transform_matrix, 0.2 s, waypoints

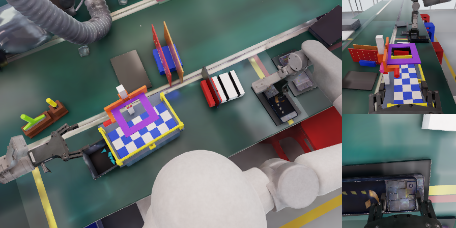R 283 -511 38, 0 3 -100, 100 2 0, 51. L 345 221 285, 11 -96 -26, -99 -11 1, 67. Camera 90 43 1037, 26 -12 -96, -42 -91 0
right matrix: -0.024 1.000 -0.004 0.283 0.999 0.024 0.034 -0.511 0.034 -0.004 -0.999 0.038; gripper: 0.051
left matrix: 0.040 -0.993 0.108 0.345 -0.257 -0.114 -0.960 0.221 0.966 0.010 -0.260 0.285; gripper: 0.067

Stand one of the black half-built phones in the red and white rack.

right matrix: 0.001 1.000 0.005 0.271 0.999 -0.001 0.035 -0.513 0.035 0.005 -0.999 0.040; gripper: 0.011
left matrix: 0.040 -0.993 0.108 0.344 -0.257 -0.115 -0.960 0.221 0.966 0.010 -0.260 0.285; gripper: 0.068
